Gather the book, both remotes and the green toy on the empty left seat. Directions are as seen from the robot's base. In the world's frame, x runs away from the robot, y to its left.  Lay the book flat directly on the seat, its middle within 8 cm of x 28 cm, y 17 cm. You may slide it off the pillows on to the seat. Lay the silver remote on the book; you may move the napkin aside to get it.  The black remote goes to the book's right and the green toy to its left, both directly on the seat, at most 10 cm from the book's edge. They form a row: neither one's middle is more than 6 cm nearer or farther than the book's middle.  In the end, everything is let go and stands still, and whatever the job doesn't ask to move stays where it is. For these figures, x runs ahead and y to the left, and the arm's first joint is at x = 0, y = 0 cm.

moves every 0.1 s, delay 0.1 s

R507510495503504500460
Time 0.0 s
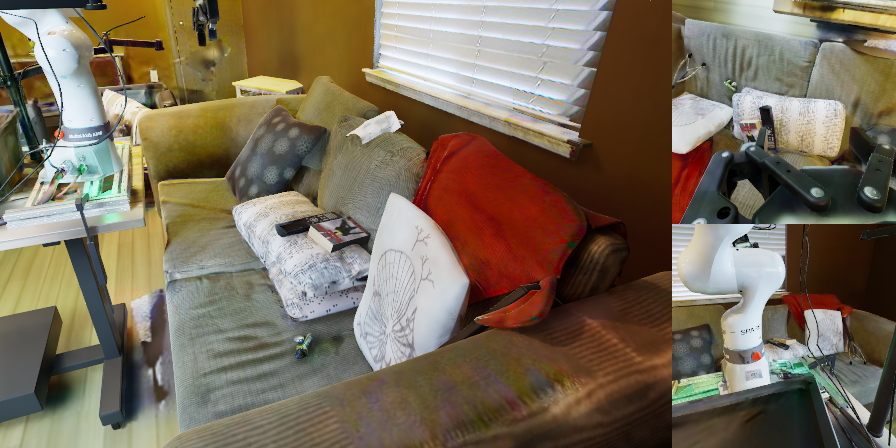C529 R411533563504596471445526579088e296456543

R513521490506508500460
R521532485509512499460
R526539482511514499460
R529542481512515499460
R529541481512516498460
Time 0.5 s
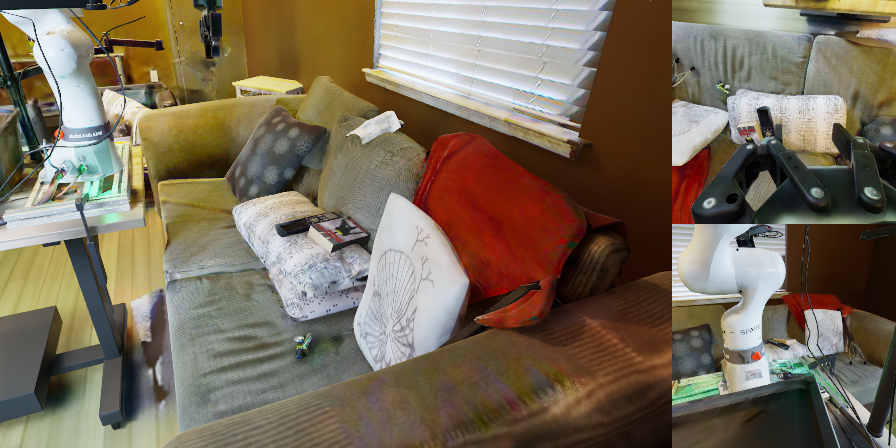C529 R415541559501598478452520586053e300455543

R529541482512516498460
R529540482512517498462
R529540482512517498471
R530540482512517498480
R530540482512516498489
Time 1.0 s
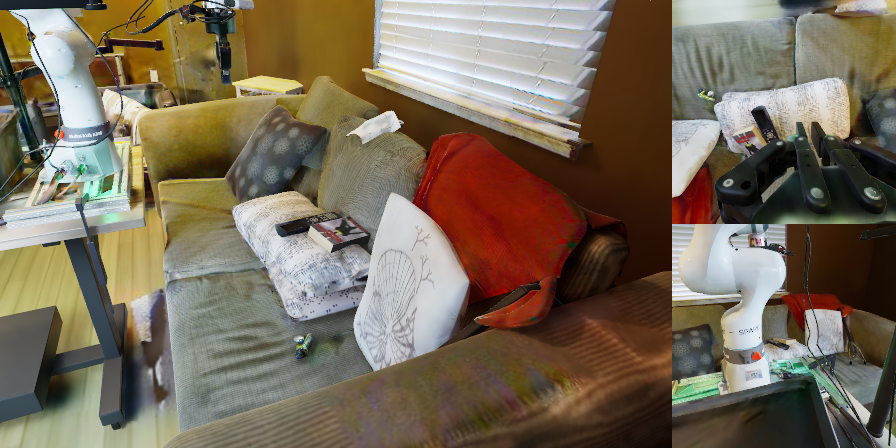C529 R424556552499600493469507595008e312453544

R531540481511516498500
R531540480511515498500
R532539479511514499500
R533539478511514499500
R535538476511514498498
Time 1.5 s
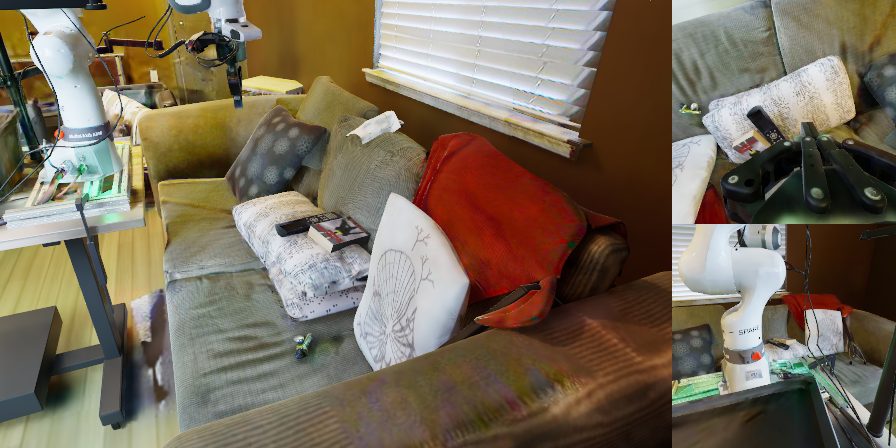C529 R433572545500600510491490599001e327452545

R536539476510514498498
R536539475510513498498
R536539475510513498498
R537540474509513498498
R537540473509513498498
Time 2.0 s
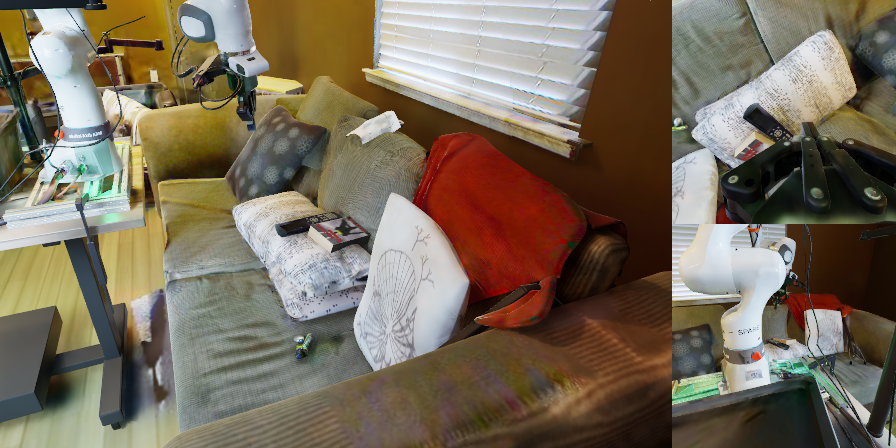C529 R441585540504597523508477597001e343455547

R537541473509513498498
R537541473509513498498
R537542473509514498498
R536542475510513499498
R536541477510513499498
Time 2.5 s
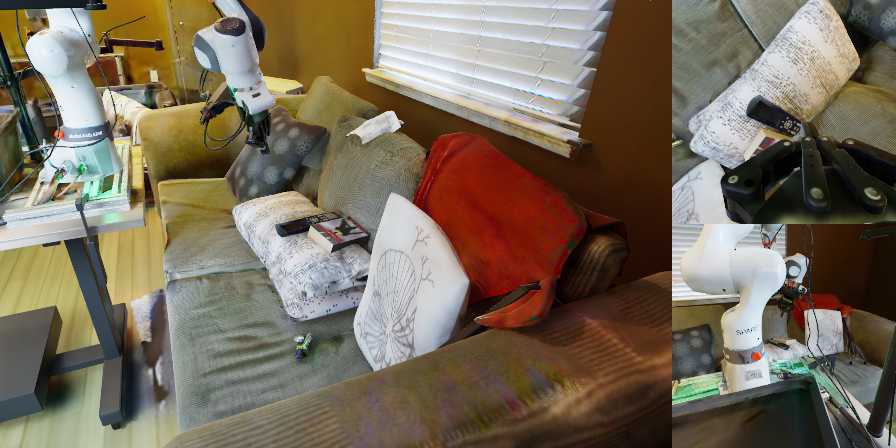C529 R451599531510593534525464590001e361463547

R536541478511513499498
R536540479512513499498
R536539479513513498498
R536539479513513498498
R536539479513513498498
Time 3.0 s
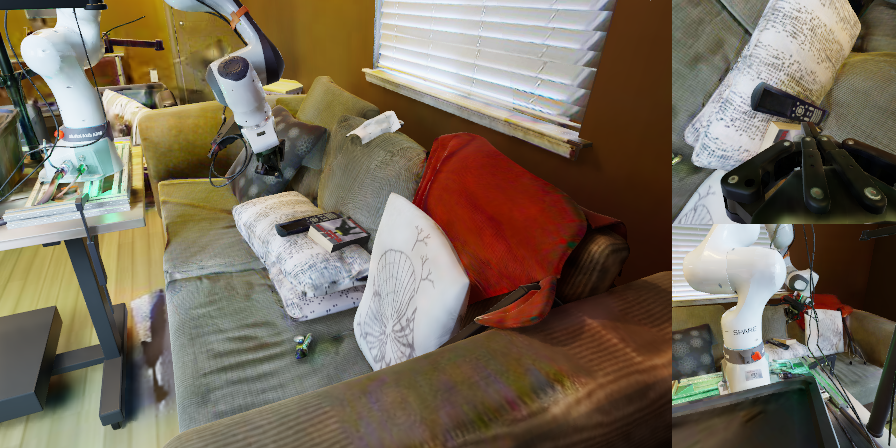C529 R462615523519588544542452577001e378476541

R536539479513513498498
R536540480513513497498
R536540480513513497498
R536540480513513497498
R536541484512513497498
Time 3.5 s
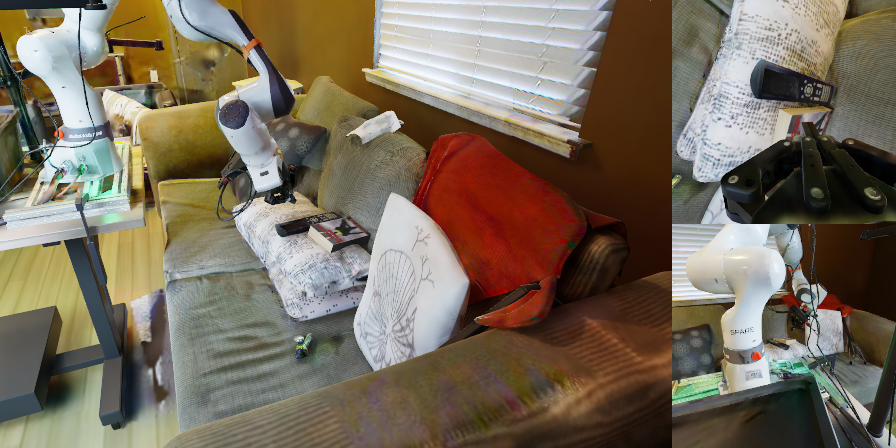C529 R470628517527582551553443563001e387489533

R534540488512512497498
R531536492511511498498
R528530494510509498498
R523520495507507499498
R521515496506507499498
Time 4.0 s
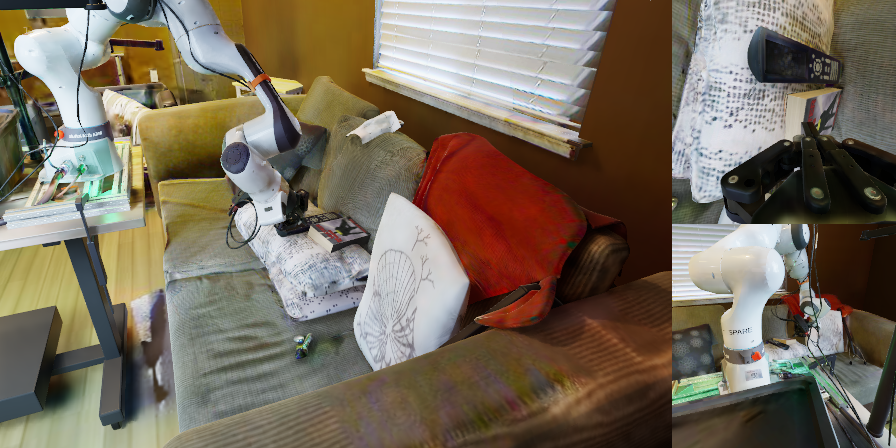C529 R478643513536575556559436548001e393505526

R518511498506506499498
R516509499506506499498
R514508498505505499498
R513508497505505499498
R512507497505505499498
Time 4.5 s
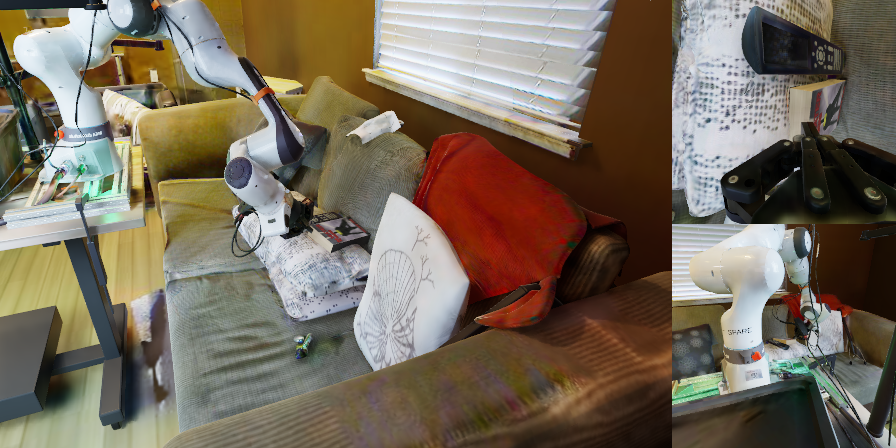C529 R481648513538573557561434543001e394511524

R512507498505505499498
R512506498505504499498
R510503498504503499498
R509500498503503499498
R508498498503503499498
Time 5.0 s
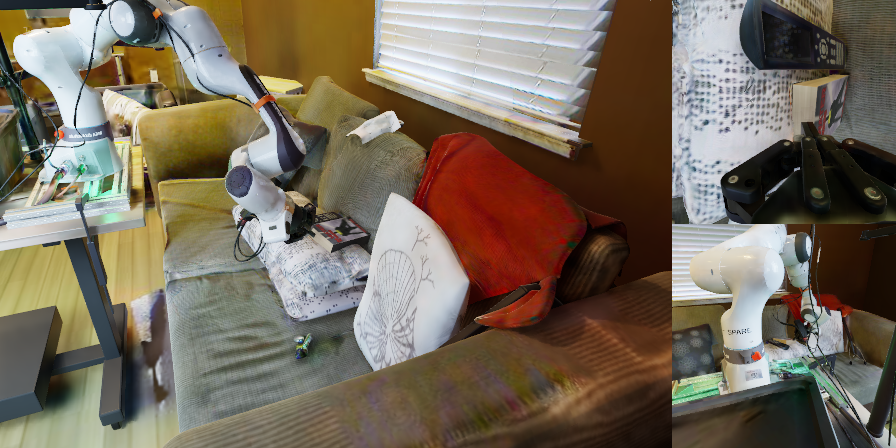C529 R483651513540572557562433540001e395514523

R507497498503502499498
R507497498503502499498
R507497498503502499498
R505498498502502499498
R503499498
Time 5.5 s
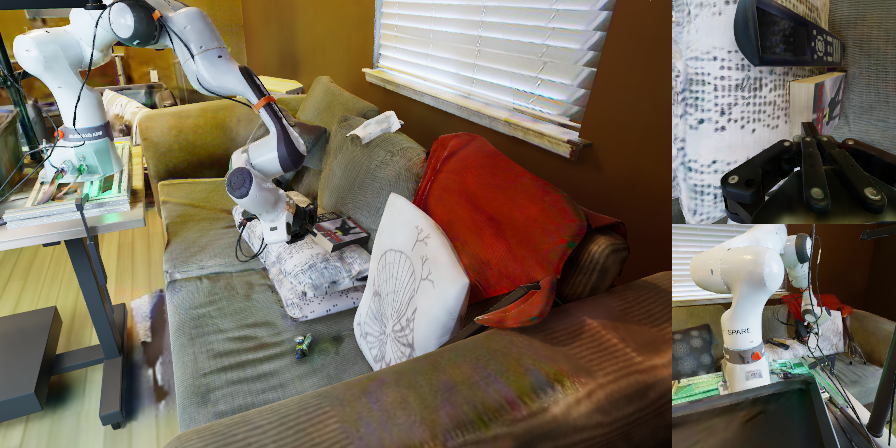C529 R484650513542570558562432538001e395515522

hold
hold
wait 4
R498506502
R496513504498500500498
R500521509497499501498
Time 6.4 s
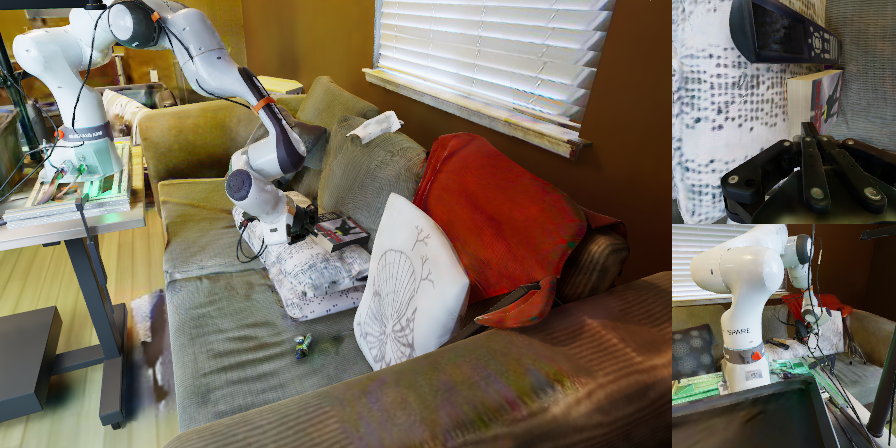C529 R485651513542569558563431536001e395516522

R504527513496499501498
R511525515495499501498
R516522516495499501498
R520516516495500500498
R523512515496500500498
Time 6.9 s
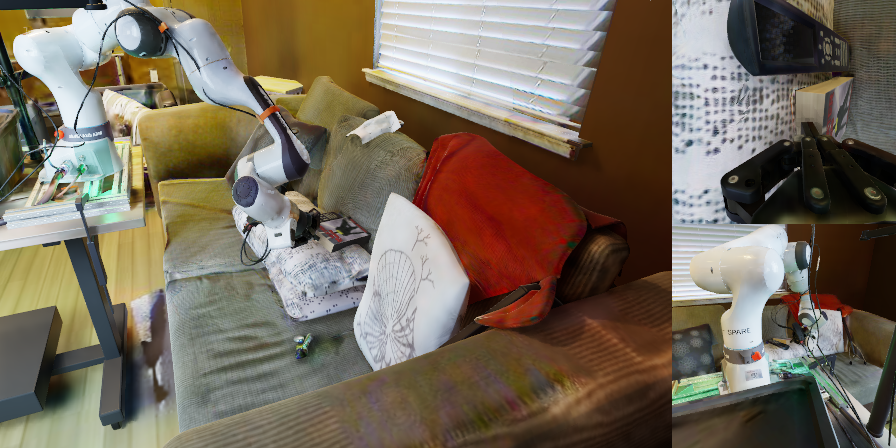C529 R487657519541570559563432538001e396521523

R519507511497501500498
R519504512497501500498
R521497512496500501498
R523491513495500501498
R525485513495499501498
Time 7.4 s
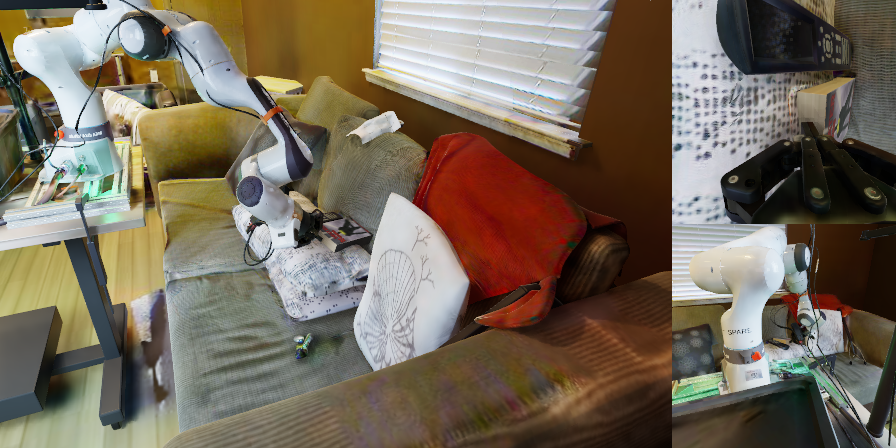C529 R487658519540571558564433538001e397522524

R527479513495500501498
R528473513496500500498
R529469513496500500498
R526472512498501497523
R521478511500501495523
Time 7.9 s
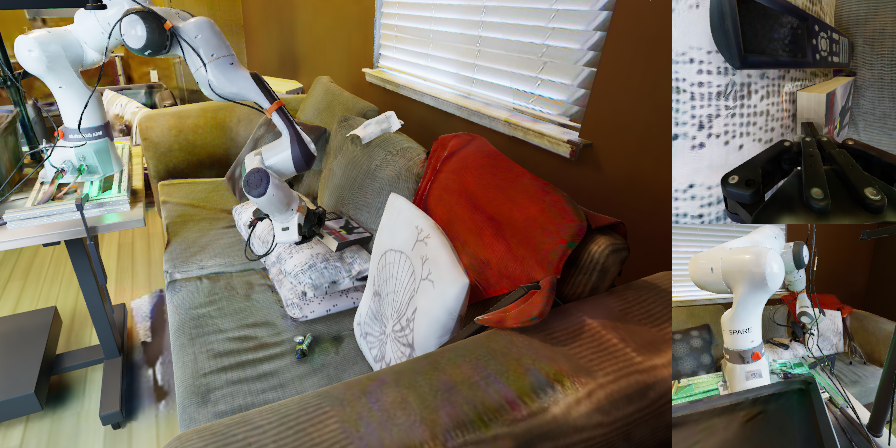C529 R489655519537574556565436541003e397520525

R518485513503502493540
R518490514505503491533
R520490516505502491525
R523488519510503486516
R525488520514504481507
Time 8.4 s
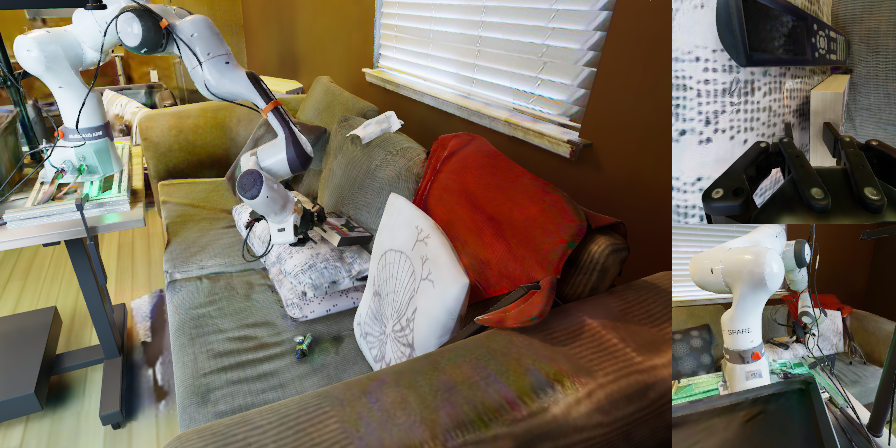C529 R488654517541570558564432537046e396520522

R526489521517505477500
R525492521519506475500
R524494520519505475500
R522496519519505475500
R521498518518505476500
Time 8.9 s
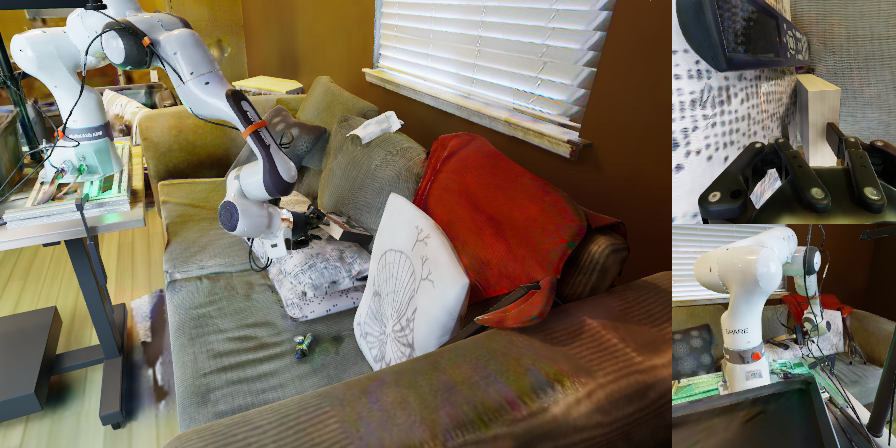C529 R491650520562542567545412513046e392526512

R520499518518505476500
R517501516512503482500
R514503514506501489500
R512504513501500494500
R512502513499499497500
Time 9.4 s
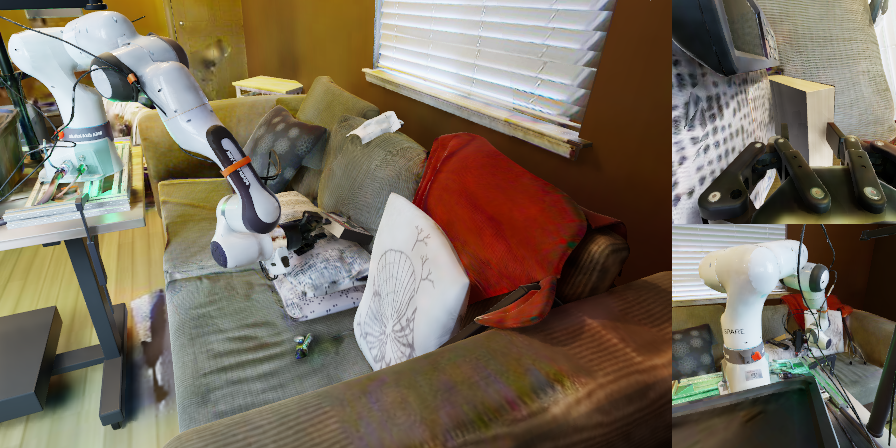C529 R493650521571517568528404495046e388538505

R511503513498499498500
R510504513
R509505514
R508506514
R508507514
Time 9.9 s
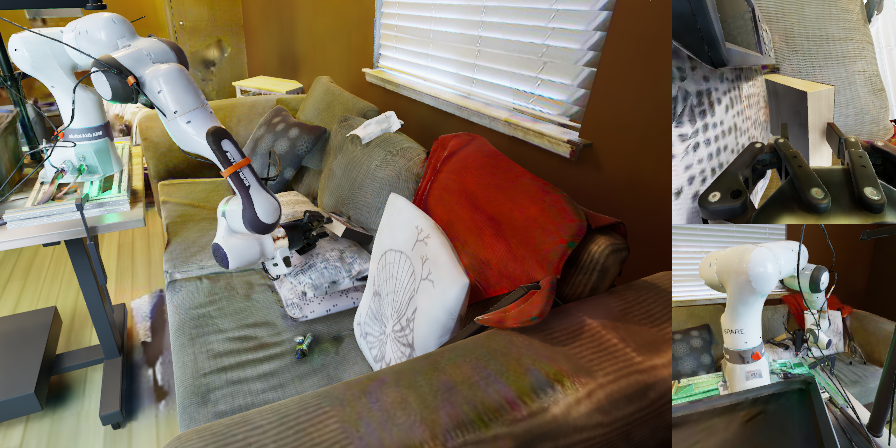C529 R494648521571516569526404495046e388539505

R508507514
R501502506
R494497499
R495494500498499499510
R497492501498499499510
R498492505497499500508
R499493507497498501500
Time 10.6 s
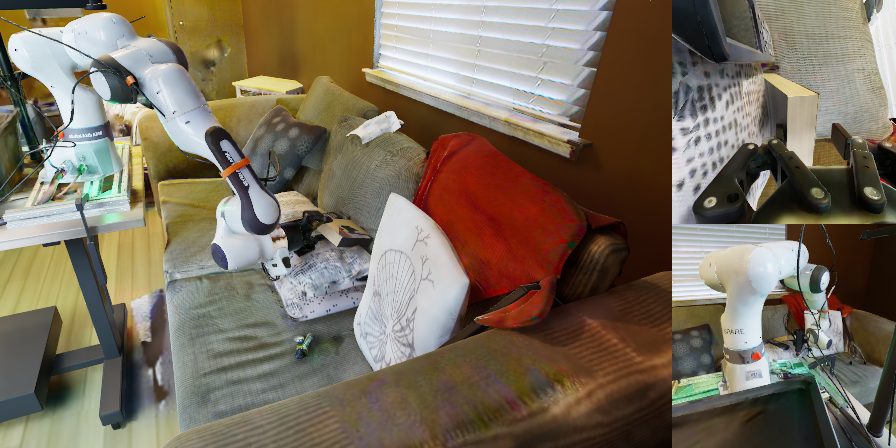C529 R494648520571516568526404495056e388538505

R503496511492497506500
R507499516487496512500
R510502521484494516500
R510503525483493518500
R507504524483493518500
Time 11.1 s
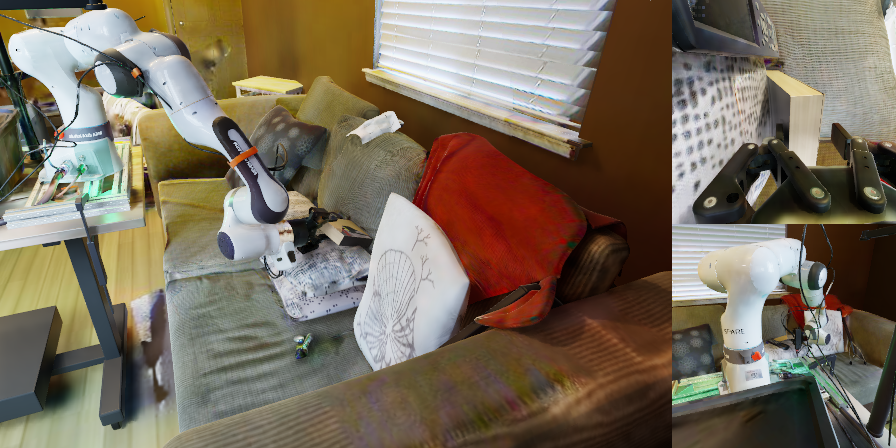C529 R499649522568529568534406505056e391535509

R504506520484494517500
R497506512486494515460
R491506506488495513460
R487505501489496512460
R486505498490496511460
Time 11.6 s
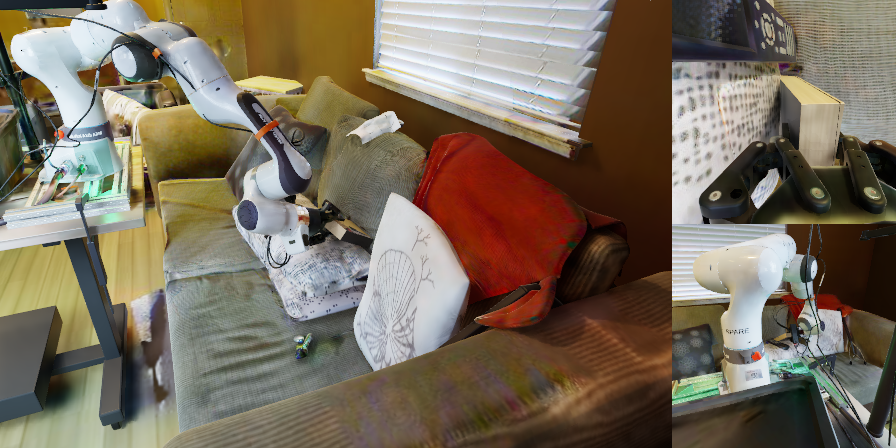C529 R501652526559547566547414519040e395530517

R488500500492497508463
R492497502494498506466
R490490500494497503466
R487483498493496501466
R482469493491494497490
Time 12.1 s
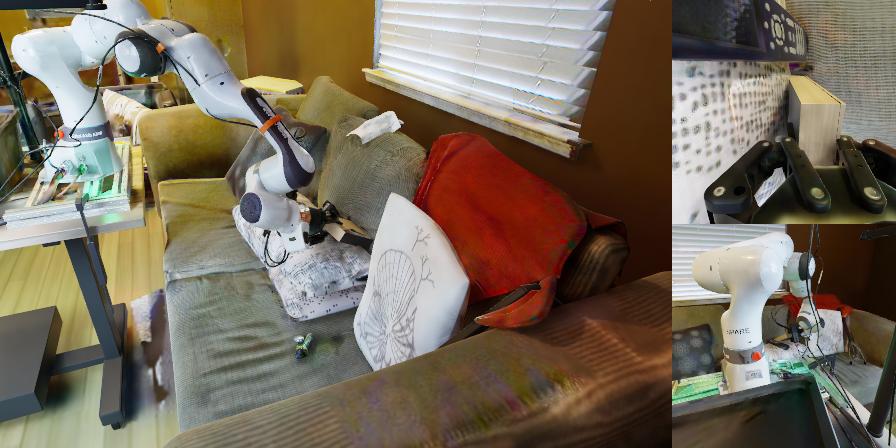C529 R500652526556552564551417523034e395526518

R478457489489493493490
R472446484487492491490
R467438480487492489490
R469451485490494492490
R474465493493495495490
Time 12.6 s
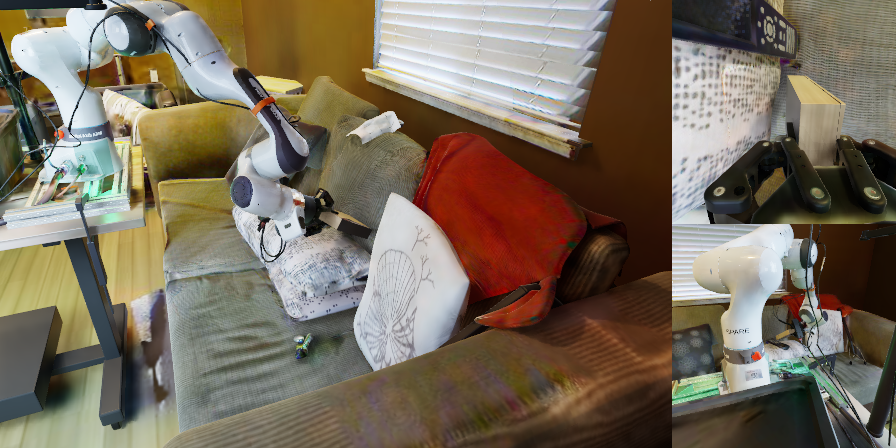C529 R496638519558553562540416536034e393515517

R479480502496496498490
R483489507497496499490
R487493508498497499490
R489492506498497499490
R492491505498498500490
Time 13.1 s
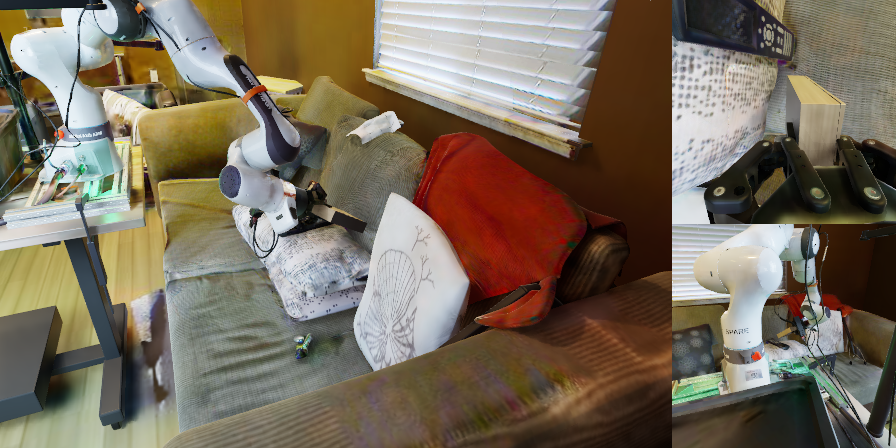C529 R492636518557554562538416538034e391508517

R495492503
R497494502
R498499501
R499503500
R500505499
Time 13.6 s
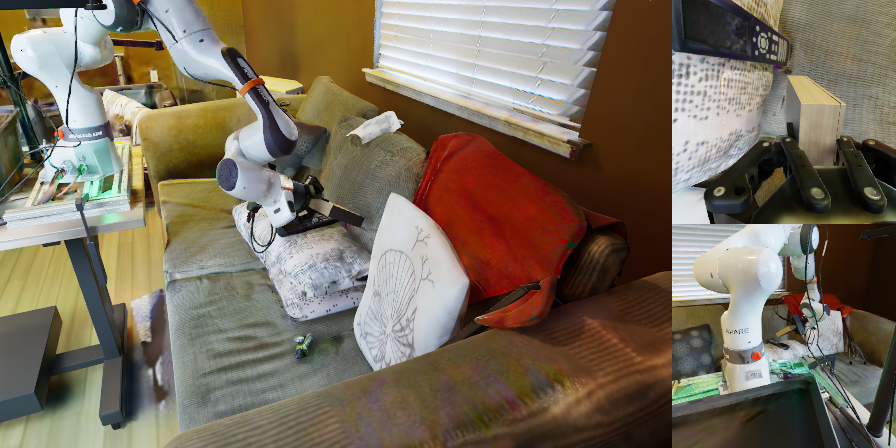C529 R491632520557554562537416539034e390505517

R500505498
R501504497
R502504497
R502503498
R503503499
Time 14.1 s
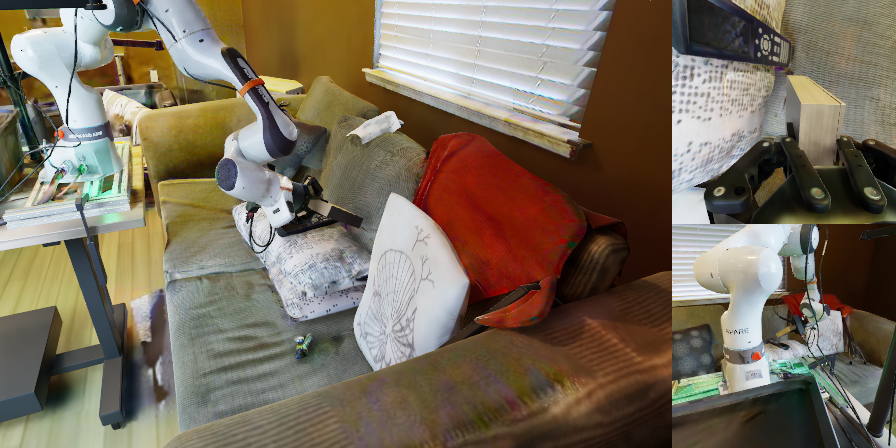C529 R490633520556555562537416540034e390505517

R503503499
R503503499
R503503499
R503502499
R503502499
R502501499
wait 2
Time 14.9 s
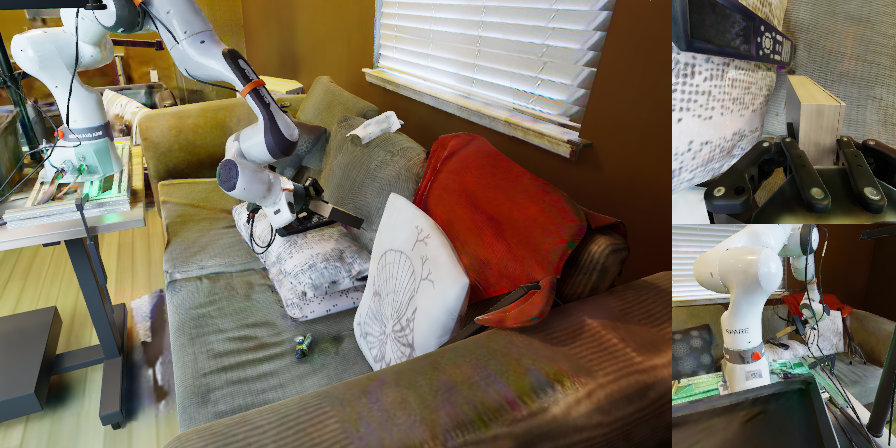C529 R491634519557555561537416540034e390506518

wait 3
R488498508501497500490
R476496516501494500490
R464494525502491500490
R455490531503489500490
R450485535503488499490
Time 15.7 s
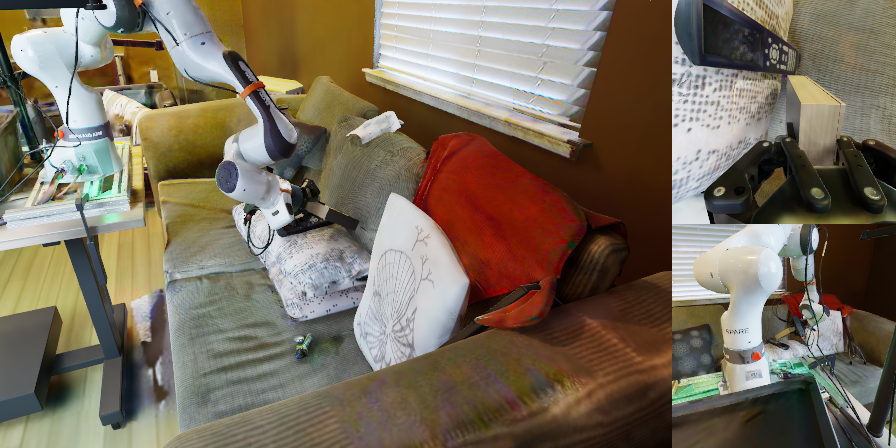C529 R485636523552556565537417542034e390505518

R458482528503490499490
R457479528503490498490
R455478530503490498490
R451479533503489498490
R458480528503491498490
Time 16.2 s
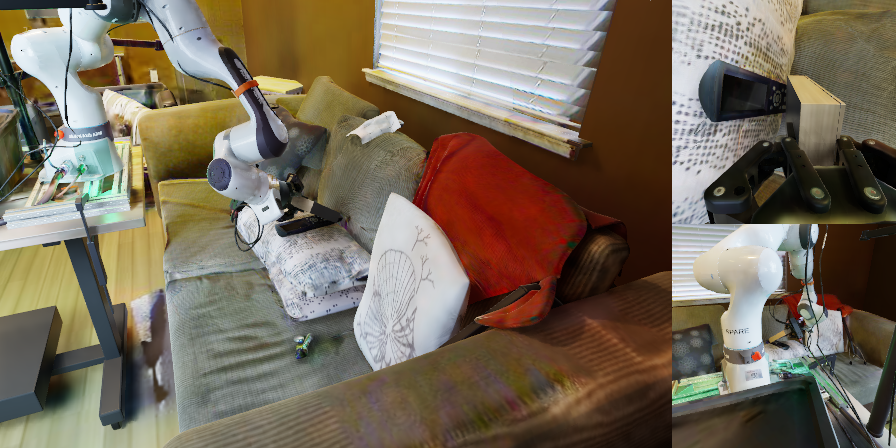C529 R474635531545556570534417545034e388500519

R457480528503490498490
R455479530503489498490
R451479533503488498490
R458480529503491498490
R458480530503491498490
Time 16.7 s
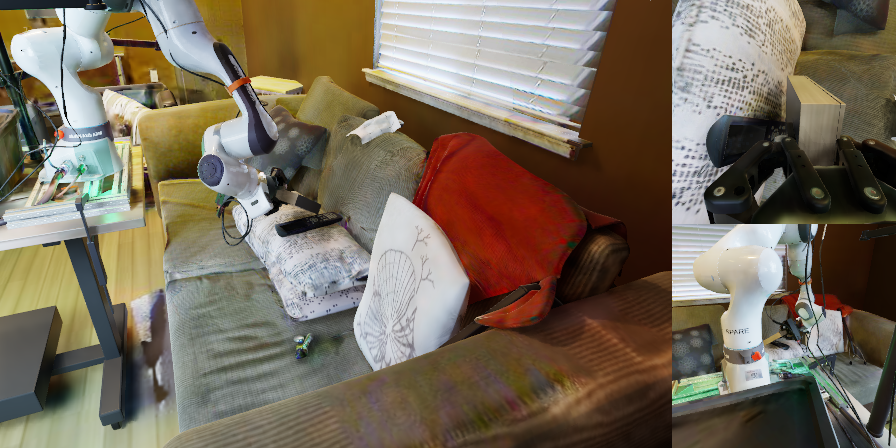C529 R461633539536555575529417547034e386495520

R456480531503490498490
R452480534504489498490
R459481529504490497490
R459482530504490497490
R457483532503490497490
